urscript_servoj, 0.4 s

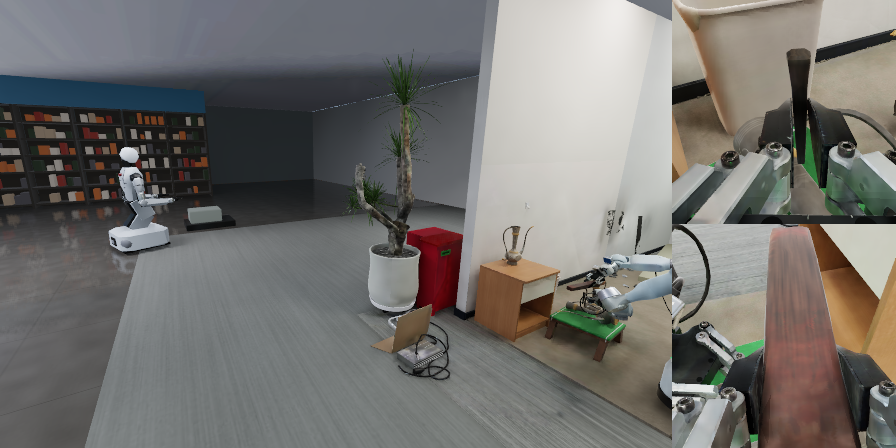R joints -21 34 -22 78 40 -5 -60, 532 -164 360, 22 84 -50, 97 -25 0, 40. L joints 14 -71 74 -85 -58 -17 -45, 527 -160 278, 81 -54 -23, -55 -83 0, 10. Camera -285 2298 1271, 83 -50 -24, -51 -86 0
servoj([-0.3633, 0.6013, -0.3815, 1.3531, 0.7008, -0.0787, -1.0410]) # right
rq_move(155) # right
servoj([0.2405, -1.2358, 1.2898, -1.4849, -1.0136, -0.3002, -0.7837]) # left
rq_move(230) # left

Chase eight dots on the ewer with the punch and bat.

servoj([-0.3246, 0.6545, -0.3931, 1.2650, 0.6798, -0.0672, -1.0685]) # right
rq_move(255) # right
servoj([0.2649, -1.2659, 1.2609, -1.3857, -1.0130, -0.3260, -0.7190]) # left
rq_move(255) # left
